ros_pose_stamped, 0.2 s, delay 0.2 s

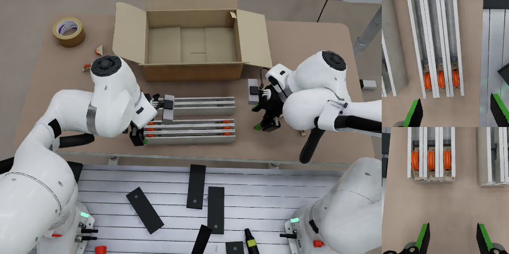R 308 -209 56, -1 39 -92, 100 5 1, 64. L 240 151 91, 1 -12 -99, -100 -6 0, 87. Camera -196 -9 1026, 43 1 -90, 4 -100 0
right_pose: {position: {x: 0.3082, y: -0.2087, z: 0.0565}, orientation: {x: -0.674, y: -0.712, z: -0.140, w: 0.141}}
right_gripper: {position: 0.0640}
left_pose: {position: {x: 0.2398, y: 0.1513, z: 0.0906}, orientation: {x: 0.728, y: -0.684, z: 0.044, w: 0.039}}
left_gripper: {position: 0.0868}

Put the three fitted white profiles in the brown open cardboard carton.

right_pose: {position: {x: 0.3297, y: -0.2263, z: 0.0604}, orientation: {x: -0.667, y: -0.711, z: -0.155, w: 0.162}}
right_gripper: {position: 0.0878}
left_pose: {position: {x: 0.2500, y: 0.0891, z: 0.0925}, orientation: {x: 0.727, y: -0.684, z: 0.042, w: 0.038}}
